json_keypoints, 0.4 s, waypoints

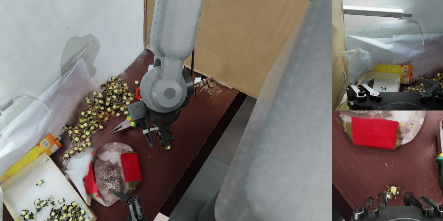R 268 -61 60, 1 2 -100, 73 -68 0, 30. L 292 191 218, 94 -15 -31, -16 -99 -2, 89. Camera 122 195 842, 21 -40 -89, -89 -46 0
{"right": {"points": [266.9, -63.5, 179.9, 250.1, -44.6, 60.0, 286.6, -78.3, 59.9]}, "left": {"points": [179.6, 209.0, 254.7, 283.8, 137.4, 217.1, 301.1, 245.4, 218.9]}}

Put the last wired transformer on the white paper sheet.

{"right": {"points": [266.2, -64.9, 143.0, 251.8, -45.0, 23.1, 284.7, -80.5, 23.0]}, "left": {"points": [179.5, 208.9, 254.5, 283.8, 137.4, 217.0, 301.1, 245.4, 218.8]}}
